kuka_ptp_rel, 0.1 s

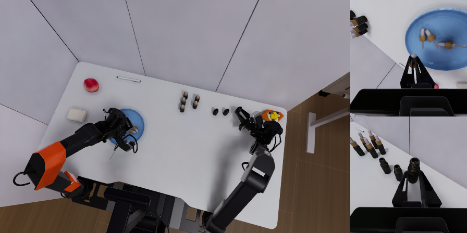R joints -18 132 -72 -40 60 -18, 532 -349 71, 70 68 -23, 69 -72 -3, 22. L joints -33 98 -72 30 5 109, 326 146 109, 45 -20 -87, -55 70 -45, 5. Camera 131 -117 1021, 30 7 -95, 23 -97 0

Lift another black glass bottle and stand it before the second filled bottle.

R: PTP_REL {A1 3.27, A2 -2.08, A3 1.10, A4 0.57, A5 -1.70, A6 0.21}
R: GRIP(0.0)
L: PTP_REL {A1 -1.28, A2 -2.27, A3 2.59, A4 -3.75, A5 0.05, A6 -7.87}
L: GRIP(0.0)
